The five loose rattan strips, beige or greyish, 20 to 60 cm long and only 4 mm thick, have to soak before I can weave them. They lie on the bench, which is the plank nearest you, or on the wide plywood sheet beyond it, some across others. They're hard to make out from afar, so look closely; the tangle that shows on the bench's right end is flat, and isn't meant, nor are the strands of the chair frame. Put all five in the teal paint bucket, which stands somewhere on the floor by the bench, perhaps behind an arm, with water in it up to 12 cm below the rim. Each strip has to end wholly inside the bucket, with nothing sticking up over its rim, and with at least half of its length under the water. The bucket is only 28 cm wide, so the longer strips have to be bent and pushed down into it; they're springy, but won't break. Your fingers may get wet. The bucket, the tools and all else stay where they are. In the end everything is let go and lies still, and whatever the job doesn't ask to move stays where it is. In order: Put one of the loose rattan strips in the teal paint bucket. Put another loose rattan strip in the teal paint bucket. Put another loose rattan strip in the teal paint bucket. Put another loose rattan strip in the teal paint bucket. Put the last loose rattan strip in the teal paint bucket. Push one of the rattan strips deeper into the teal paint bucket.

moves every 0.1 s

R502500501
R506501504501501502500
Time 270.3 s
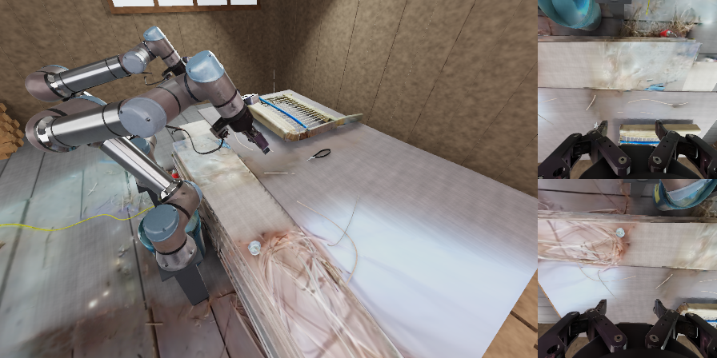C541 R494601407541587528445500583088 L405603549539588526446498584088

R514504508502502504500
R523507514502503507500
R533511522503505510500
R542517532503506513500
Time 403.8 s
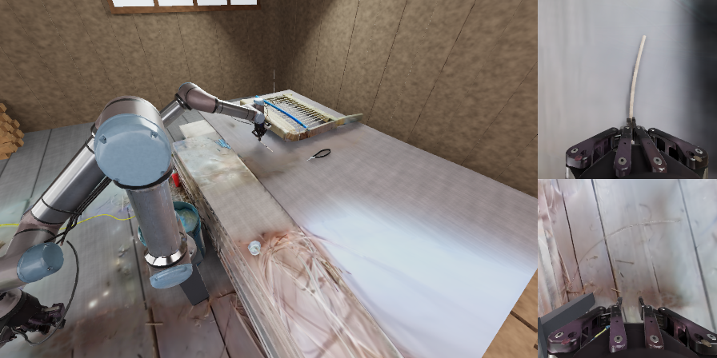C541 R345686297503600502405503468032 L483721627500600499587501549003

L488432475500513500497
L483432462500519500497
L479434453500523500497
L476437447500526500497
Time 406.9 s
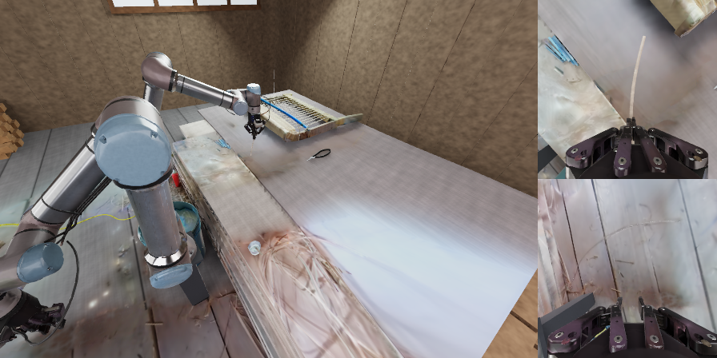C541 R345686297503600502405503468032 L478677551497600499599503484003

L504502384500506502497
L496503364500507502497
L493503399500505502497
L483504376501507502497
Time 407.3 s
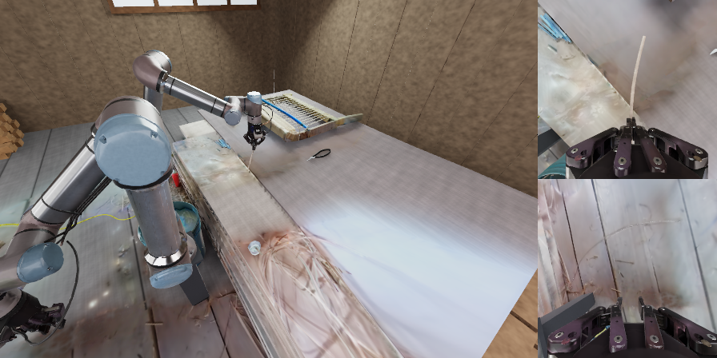C541 R345686297503600502405503468032 L478678521495600499598505479003

L468506356501508502497
L471505381501507502497
L454507365502508502497
L462506402501506502497
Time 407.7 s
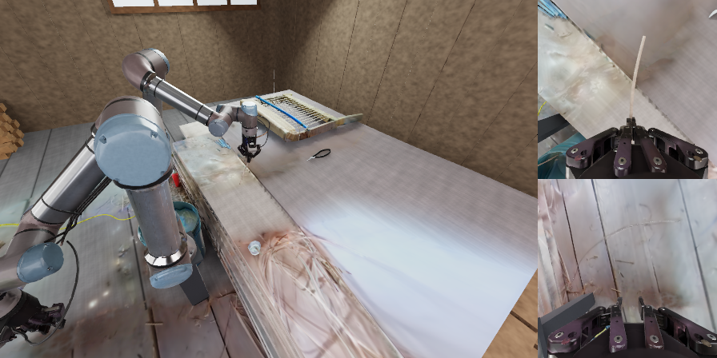C541 R345686297503600502405503468032 L472679490493600501596507473003

L445508387502507502497
L427511377503509502497
L437509400502507502497
L419512394503508501497
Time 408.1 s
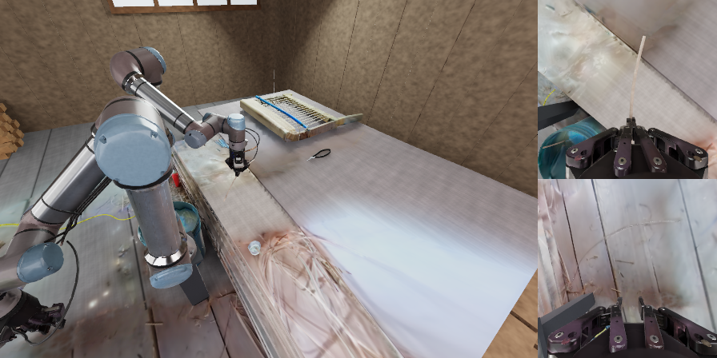C541 R345686297503600502405503468032 L457681463492600503594509468003

L404514396503509501497
L420512419503508501497
L406515421504509501497
L396517429504509501497
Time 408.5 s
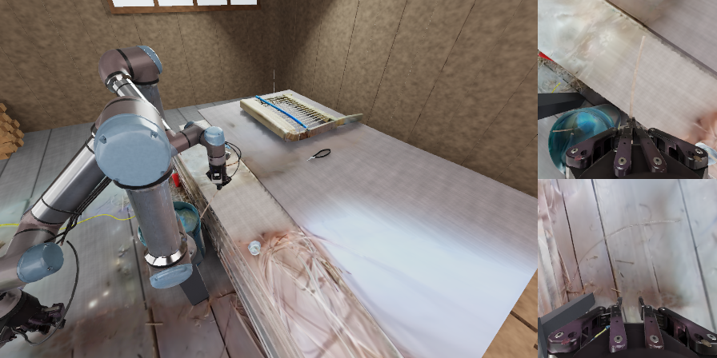C541 R345686297503600502405503468032 L437684441491599506592511462003

L415514446503507500497
L405516451504508500497
L400518460504509499497
L392521467504510499497
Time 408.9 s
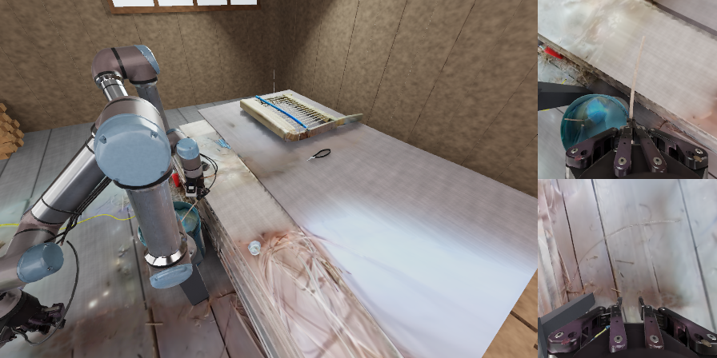C541 R345686297503600502405503468032 L414688428491599510589512456003

L390523476504510498497
L394524486504510498497
L404523495504509498497
L416522503504508497497
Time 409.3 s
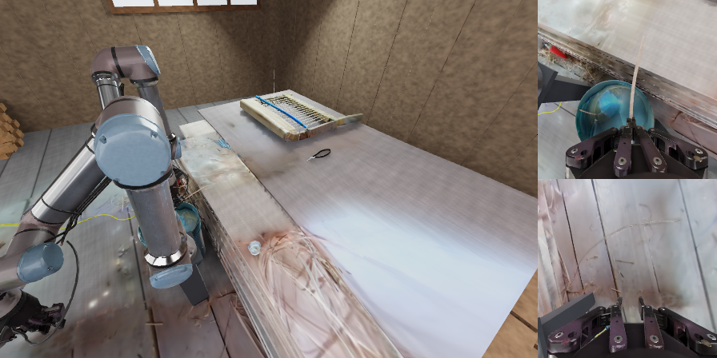C541 R345686297503600502405503468032 L388694423494599514585512449003

L429520508503507497497
L443517510503506498497
L456514510502505498497
L470511509502504499497
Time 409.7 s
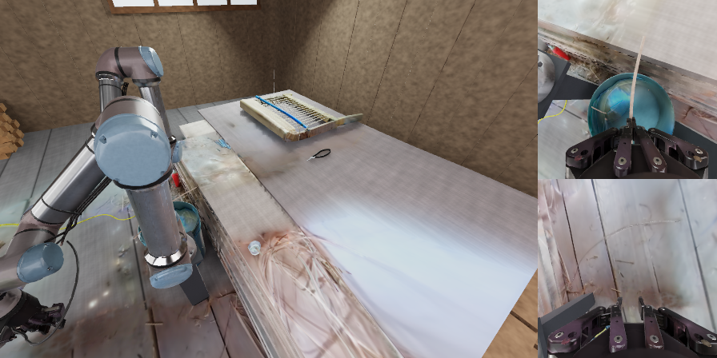C541 R345686297503600502405503468032 L374698425497599517583512445003

L481507506
L489504504
L495502503
L497501502
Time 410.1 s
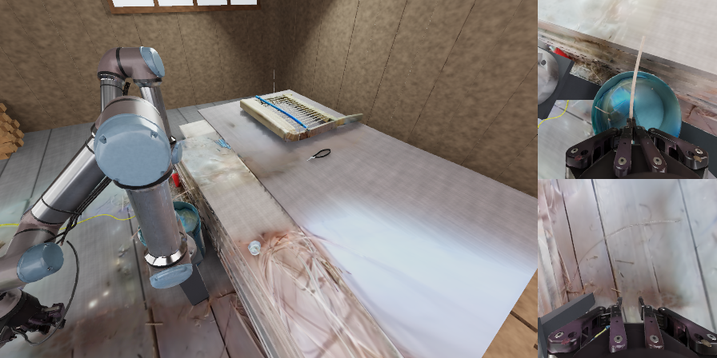C541 R345686297503600502405503468032 L370699426497598518582512444003

L499501502
hold
hold
hold
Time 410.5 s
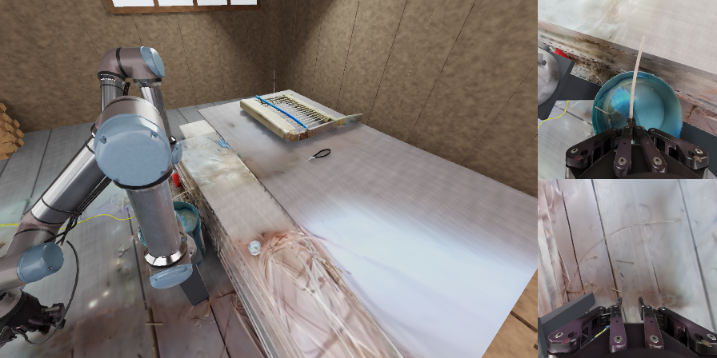C541 R345686297503600502405503468032 L370699426497598518582512444003

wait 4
L500506500
L500512501
L500518502500501500497
L500521503
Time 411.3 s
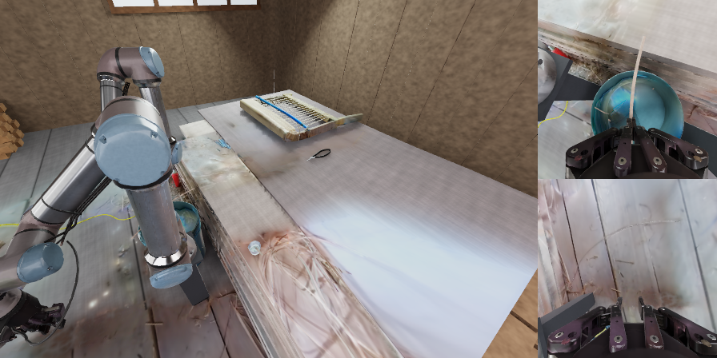C541 R345686297503600502405503468032 L370701427497598518581512443003

L500523504501502500497
L500524504
L500525504502502500497
L499521504
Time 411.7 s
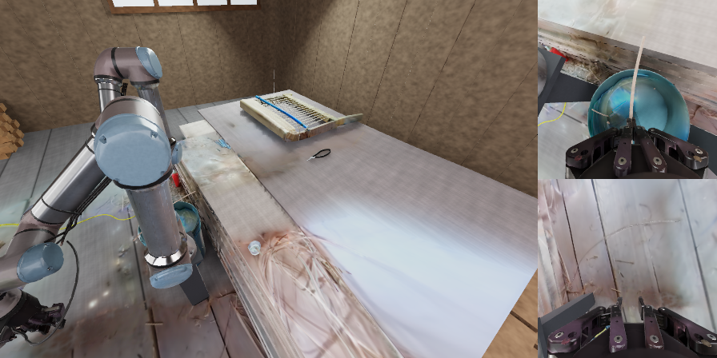C541 R345686297503600502405503468032 L370707427498598518581513442003

L499522504
L499522503501502501497
L500523503
L500524503501502501497
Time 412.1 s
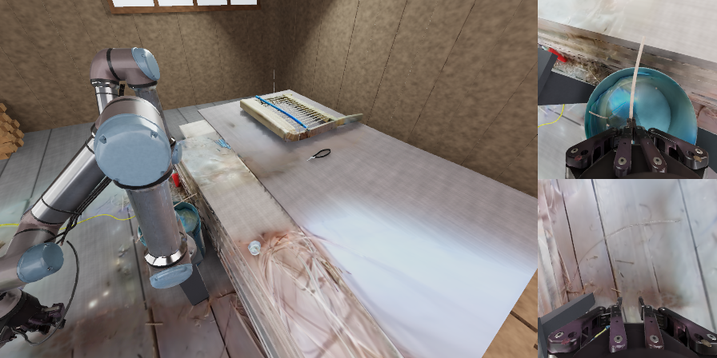C541 R345686297503600502405503468032 L370712428497598519580514441003

L500524503
L500525504502502500497
L500525504
L500520503
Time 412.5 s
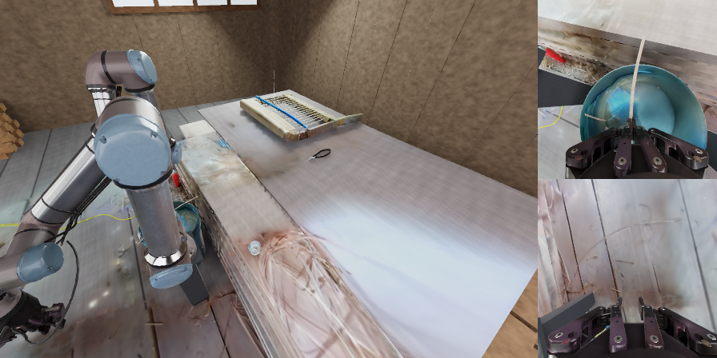C541 R345686297503600502405503468032 L370718429497598520579515440003

L500520503502502500497
L500520503
L500522503
L499523503501502501497
